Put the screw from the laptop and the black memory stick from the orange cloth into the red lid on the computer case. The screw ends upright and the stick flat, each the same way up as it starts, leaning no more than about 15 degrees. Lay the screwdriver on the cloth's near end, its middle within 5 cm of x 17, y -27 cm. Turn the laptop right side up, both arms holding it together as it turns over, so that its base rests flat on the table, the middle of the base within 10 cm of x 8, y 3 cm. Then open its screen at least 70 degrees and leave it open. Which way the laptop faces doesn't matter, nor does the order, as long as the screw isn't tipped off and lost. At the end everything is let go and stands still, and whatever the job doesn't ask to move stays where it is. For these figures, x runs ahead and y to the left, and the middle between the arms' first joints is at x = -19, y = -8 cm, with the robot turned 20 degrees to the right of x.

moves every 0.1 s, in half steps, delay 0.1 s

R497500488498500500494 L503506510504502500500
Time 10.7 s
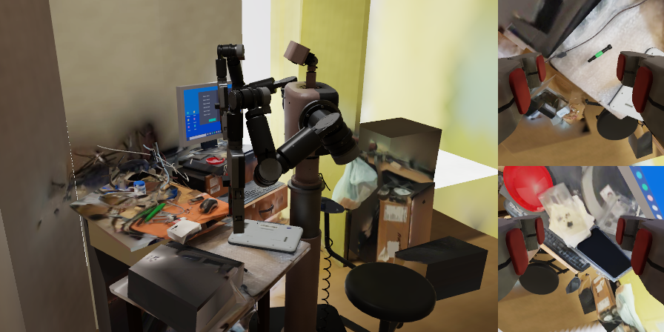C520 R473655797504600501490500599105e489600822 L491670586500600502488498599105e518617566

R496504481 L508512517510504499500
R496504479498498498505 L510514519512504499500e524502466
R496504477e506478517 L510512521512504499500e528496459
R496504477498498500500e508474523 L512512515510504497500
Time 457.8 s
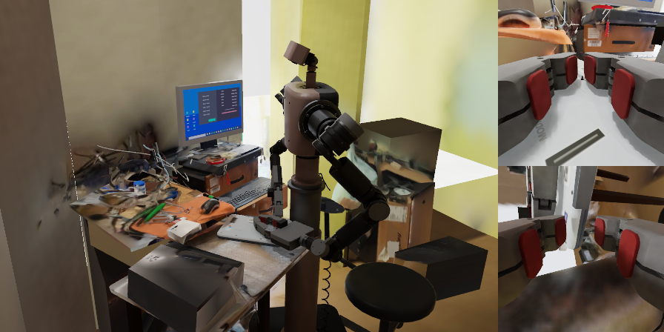C520 R535721692500547412500588547046e574663828 L512714677434505575575500566019e611660590

hold
hold
hold
hold
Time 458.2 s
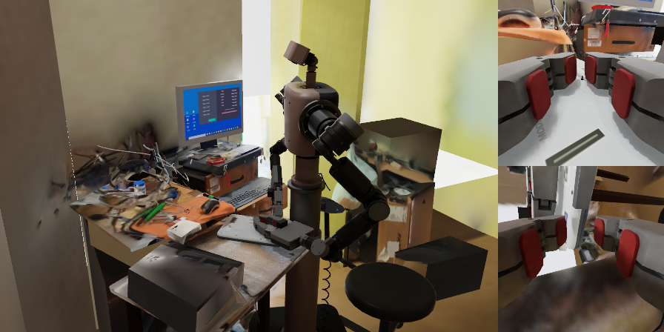C520 R535721692500547412500588547046e574663828 L512714677434505575575500566020e611660590

hold
hold
hold
L502502500
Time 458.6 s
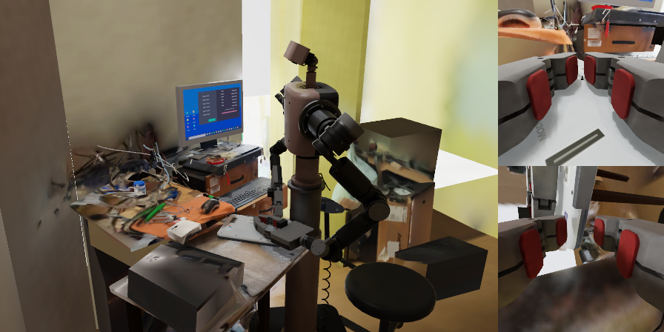C520 R535721692500547412500588547045e574663828 L512714677434505575575500566019e611660590

L502504502
L500504502
L502504502
hold
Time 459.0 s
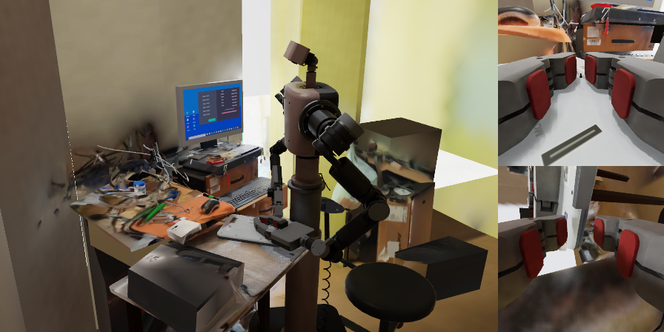C520 R535721692500547412500588547045e574663828 L512715677435505576576500565020e611660590

L500500502
L498500502
L498502504
L498502504
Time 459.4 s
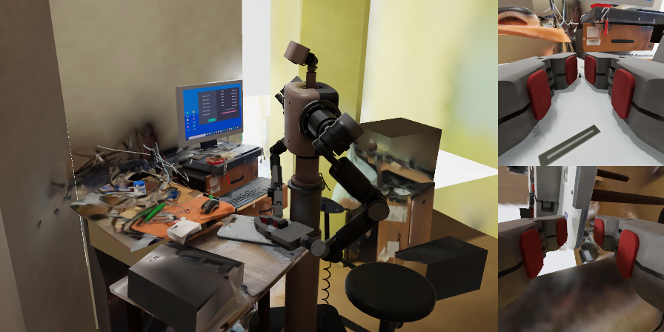C520 R535721692500547412500588547043e574663828 L512715677435505576576500565019e611660591

L498502500
L500504500
hold
hold
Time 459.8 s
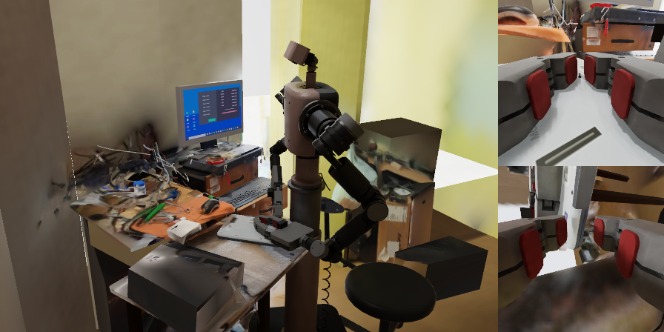C520 R535721692500547412500588547044e574663828 L512715678435505576576500565019e610660591

hold
hold
hold
hold
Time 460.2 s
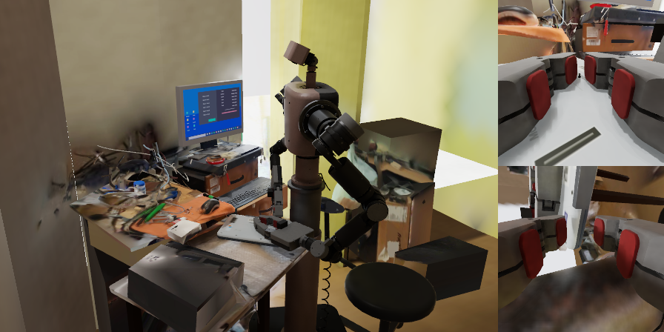C520 R535721692500547412500588547044e574663828 L512715678435505576576500565019e610661591

hold
hold
hold
hold
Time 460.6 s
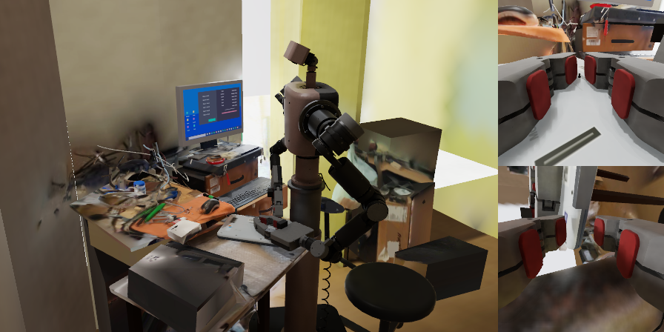C520 R535721692500547412500588547044e574663828 L512715678435505576576500565019e610661591

hold
hold
hold
hold
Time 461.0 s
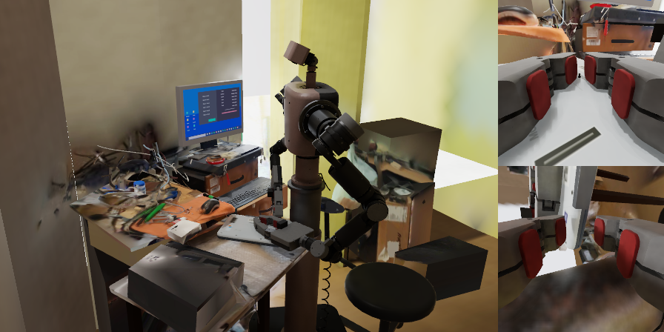C520 R535721692500547412500588547046e574663828 L512715678435505576576500565019e610661591

hold
hold
hold
hold
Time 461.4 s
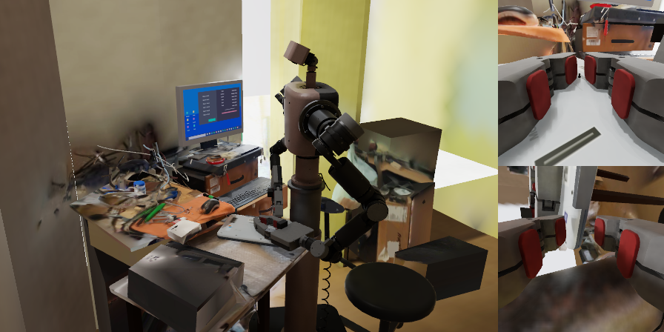C520 R535721692500547412500588547045e574663828 L512715678435505576576500565019e610661591

hold
hold
hold
hold
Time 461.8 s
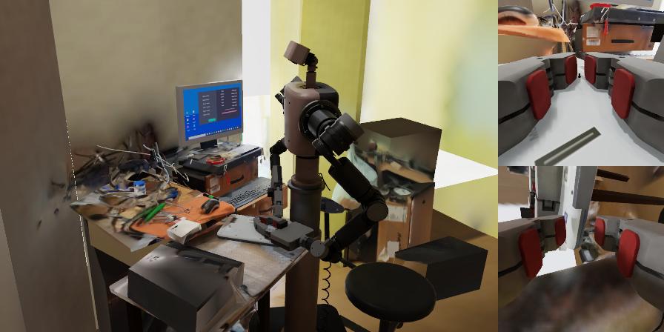C520 R535721692500547412500588547046e574663828 L512715678435505576576500565019e610661591

hold
hold
hold
hold
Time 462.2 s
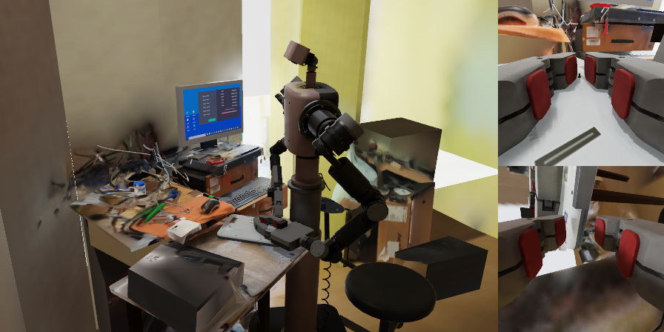C520 R535721692500547412500588547046e574663828 L512715678435505576576500565019e610661591

hold
hold
hold
hold
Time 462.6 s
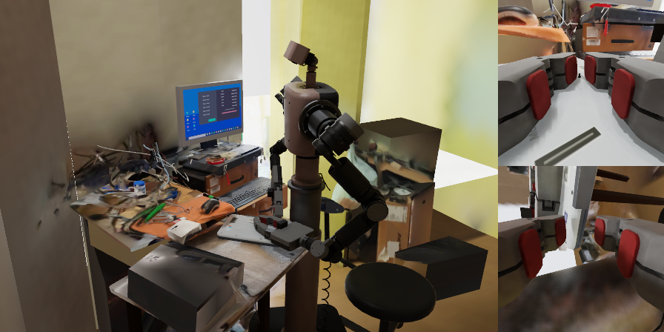C520 R535721692500547412500588547046e574663828 L512715678435505576576500565019e610661591

hold
hold
hold
hold
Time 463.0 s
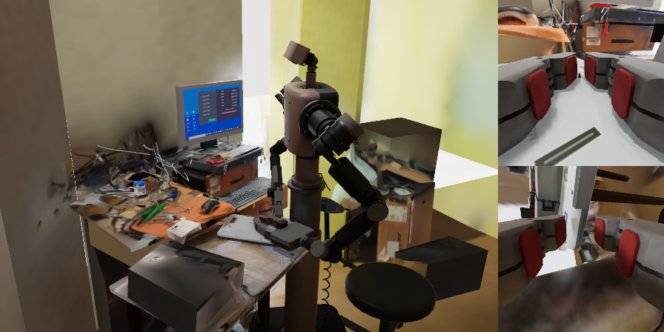C520 R535721692500547412500588547046e574663828 L512715678435505576576500565019e610661591

hold
hold
hold
hold
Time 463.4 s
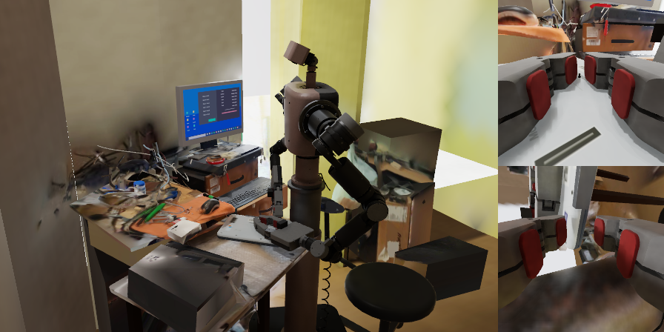C520 R535721692500547412500588547046e574663828 L512715678435505576576500565019e610661591

hold
hold
hold
hold
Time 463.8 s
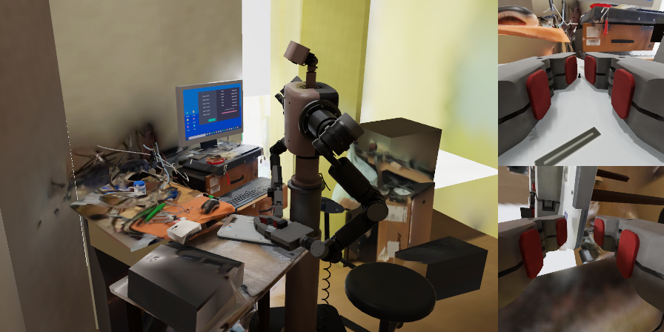C520 R535721692500547412500588547045e574663828 L512715678435505576576500565019e610661591

hold
hold
hold
hold
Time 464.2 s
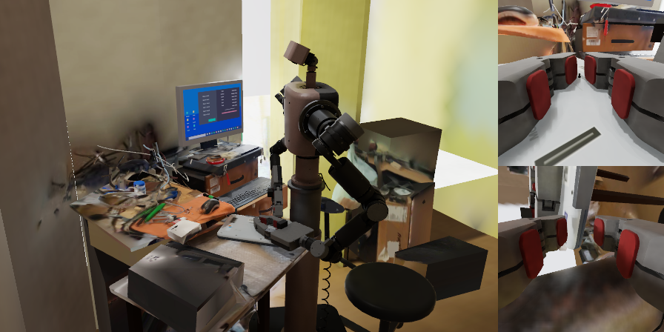C520 R535721692500547412500588547045e574663828 L512715678435505576576500565019e610661591

hold
hold
hold
hold
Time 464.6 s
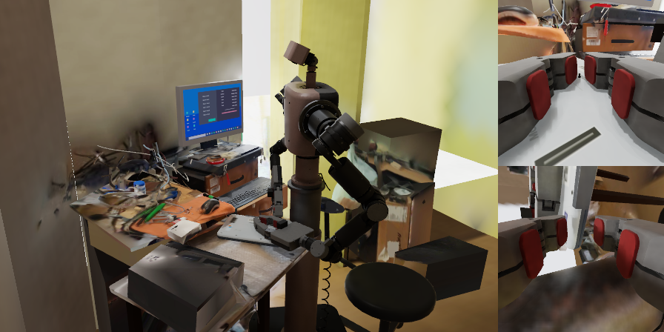C520 R535721692500547412500588547044e574663828 L512715678435505576576500565019e610661591

hold
hold
hold
hold
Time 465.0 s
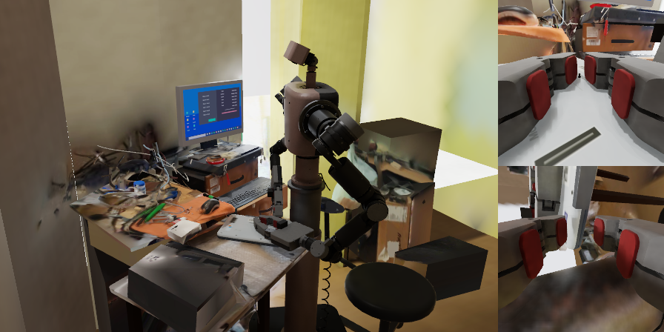C520 R535721692500547412500588547044e574663828 L512715678435505576576500565019e610661591

hold
hold
hold
hold
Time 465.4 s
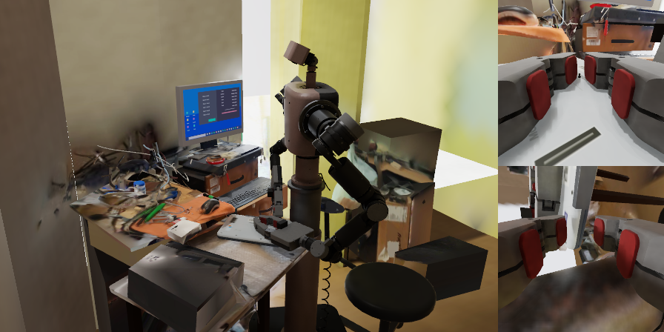C520 R535721692500547412500588547044e574663828 L512715678435505576576500565019e610661591

L498498502
L498498502
L498500502
L496498502
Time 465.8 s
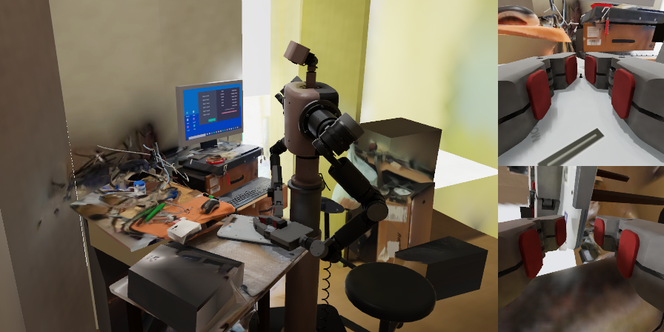C520 R535721692500547412500588547044e574663828 L511715678435505576576500565020e610661591

L496498504
hold
L500502500
hold
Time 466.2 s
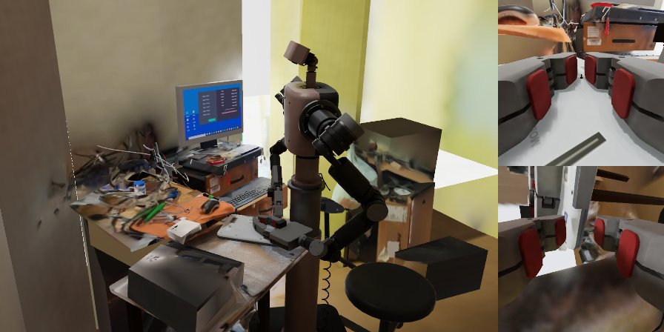C520 R535721692500547412500588547046e574663828 L511715678435505576576500565019e610661591

hold
hold
hold
hold
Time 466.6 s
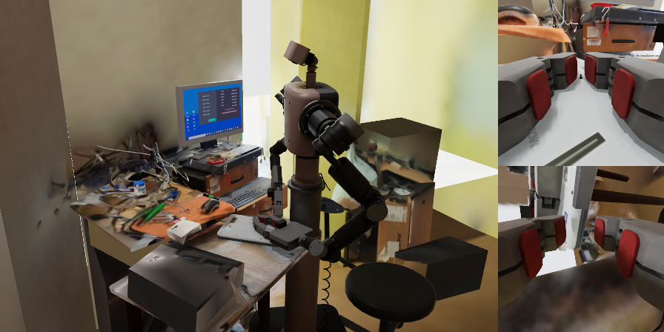C520 R535721692500547412500588547045e574663828 L511715678435505576576500565020e610661591

hold
hold
hold
hold
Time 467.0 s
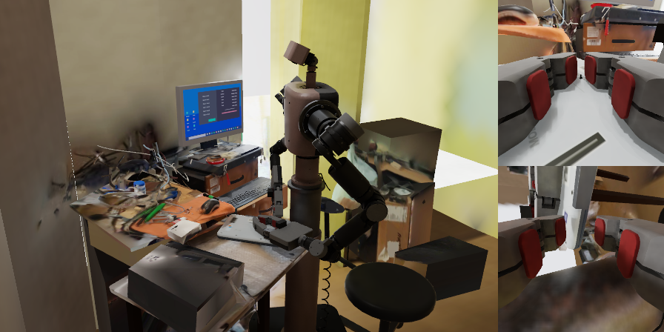C520 R535721692500547412500588547047e574663828 L511715678435505576576500565020e610661591

hold
hold
hold
hold
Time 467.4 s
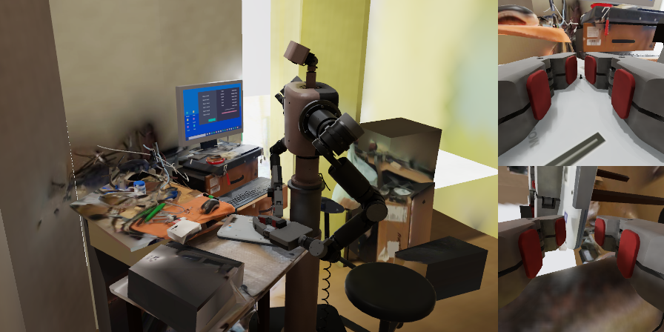C520 R535721692500547412500588547046e574663828 L511715678435505576576500565020e610661591

hold
hold
hold
hold
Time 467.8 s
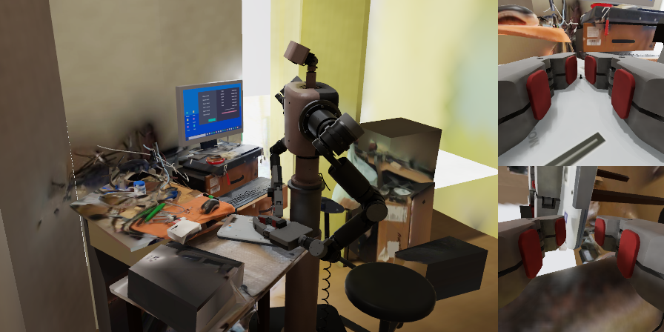C520 R535721692500547412500588547046e574663828 L511715678435505576576500565020e610661591

hold
hold
hold
hold
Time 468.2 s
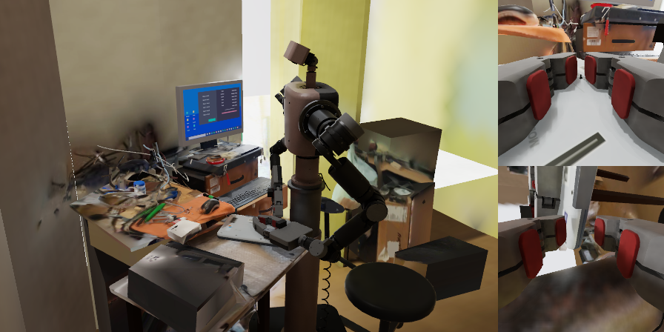C520 R535721692500547412500588547046e574663828 L511715678435505576576500565019e610661591

hold
hold
hold
hold
